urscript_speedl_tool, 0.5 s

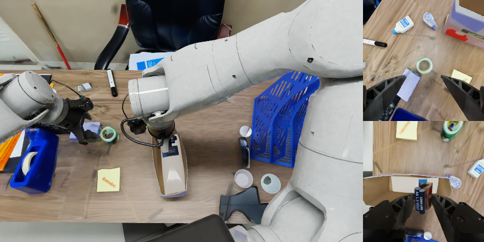R -49 622 236, -1 100 1, -17 -1 99, 36. L -291 648 282, 23 97 13, 49 0 -87, 77. Camera 770, 0 90 43, 100 0 0

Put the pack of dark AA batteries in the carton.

speedl(in_tool([-0.001, 0.000, 0.151, 0.00, 0.00, 0.00]), a=5) # right
rq_move(255) # right
speedl(in_tool([0.003, 0.006, 0.048, 0.00, 0.00, 0.00]), a=5) # left
rq_move(3) # left
